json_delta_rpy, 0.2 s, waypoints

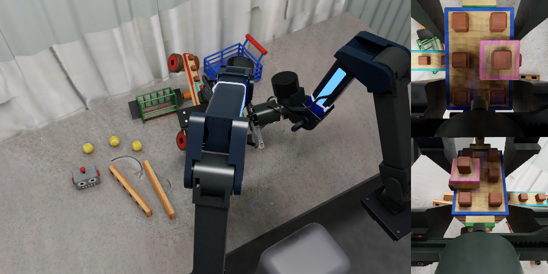R 370 -12 200, 34 91 -22, 90 -24 36, 79. L 374 35 226, 41 16 -90, -89 25 -37, 63. Camera -169 354 1037, 51 -29 -81, -51 -86 -1

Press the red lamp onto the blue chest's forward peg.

{"right": {"position": {"x": 1.0, "y": 0.5, "z": 0.3}, "rotation": {"roll": 0.2, "pitch": 0.5, "yaw": 0.1}, "grip": 0.45}, "left": {"position": {"x": -0.5, "y": 0.3, "z": 0.9}, "rotation": {"roll": -0.1, "pitch": 0.1, "yaw": 0.0}, "grip": 0.27}}
